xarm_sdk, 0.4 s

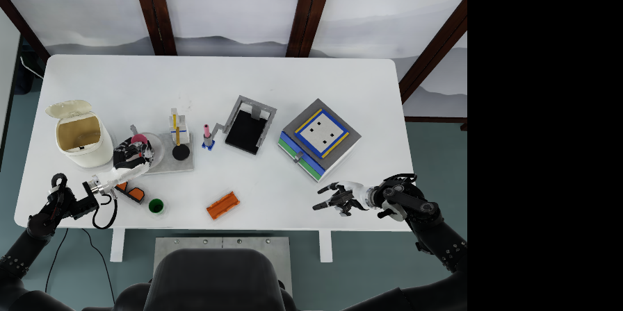R 318 -276 159, 8 95 -30, 60 -29 -75, 90, tips -54 103 180, -55 208 187, -61 125 142, -81 131 131, -100 135 121. L 483 211 171, 90 -4 -43, -12 -98 -16, 38, tips 44 105 194, 51 171 207, 49 121 147, 71 121 140, 92 120 134. Camera 59 -41 1165, 36 -1 -93, 0 -100 1
right.set_servo_cartesian([317.9, -275.9, 159.2, -112.2, -36.3, 8.6])
right.set_gripper_position(850)
right.move_thumb(-54.4, 103.0, 180.3)
right.move_index(-54.7, 207.8, 186.6)
right.move_middle(-60.5, 125.3, 141.7)
right.move_ring(-80.6, 130.7, 131.3)
right.move_little(-100.4, 135.3, 121.4)
left.set_servo_cartesian([483.5, 211.3, 171.1, -159.7, -62.8, -25.1])
left.set_gripper_position(339)
left.move_thumb(43.8, 105.3, 194.4)
left.move_index(50.8, 171.4, 206.9)
left.move_middle(48.6, 120.5, 146.9)
left.move_ring(70.6, 121.0, 139.8)
left.move_little(92.1, 120.3, 134.1)

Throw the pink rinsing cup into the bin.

left.set_servo_cartesian([524.7, 317.5, 189.1, -151.1, -58.4, -16.0])
left.set_gripper_position(0)
left.move_thumb(43.8, 105.2, 194.4)
